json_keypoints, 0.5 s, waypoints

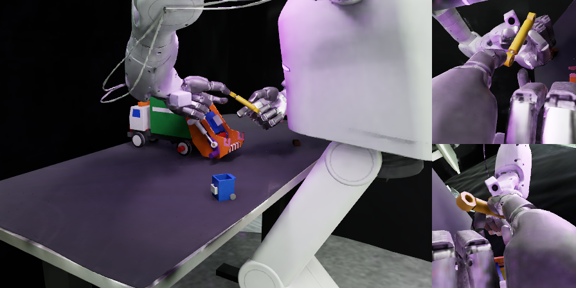R 280 20 167, -10 96 27, -41 -28 87, 10, tips -35 -86 194, -33 -102 194, -18 -75 99, 1 -78 91, 19 -87 80. L 331 47 186, -79 -60 -13, 52 -53 -67, 26, tips -43 78 196, -41 112 196, -17 75 101, 3 76 93, 21 82 84. Camera -227 922 338, 54 -80 -26, -83 -56 0
{"right": {"points": [291.8, -95.3, 134.9, 286.3, 24.0, 154.0, 274.1, 15.6, 179.6], "thumb": [-35.3, -86.2, 194.2], "index": [-32.7, -102.2, 193.5], "middle": [-17.5, -74.8, 99.2], "ring": [1.1, -78.5, 90.6], "little": [19.3, -86.8, 80.1]}, "left": {"points": [425.2, 119.3, 201.4, 342.7, 34.7, 170.3, 319.0, 58.9, 201.1], "thumb": [-43.1, 78.4, 196.3], "index": [-41.2, 111.7, 196.4], "middle": [-16.6, 74.7, 100.7], "ring": [2.8, 75.6, 92.7], "little": [20.6, 82.5, 84.1]}}

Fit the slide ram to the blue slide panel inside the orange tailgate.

{"right": {"points": [291.9, -95.1, 135.2, 284.3, 22.8, 158.5, 276.1, 17.1, 175.8], "thumb": [-35.4, -85.8, 194.4], "index": [-32.5, -101.7, 193.3]}, "left": {"points": [397.5, 102.3, 198.8, 317.1, 16.2, 166.0, 291.3, 41.6, 197.2], "thumb": [-42.8, 79.1, 196.0], "index": [-41.1, 111.5, 196.3]}}
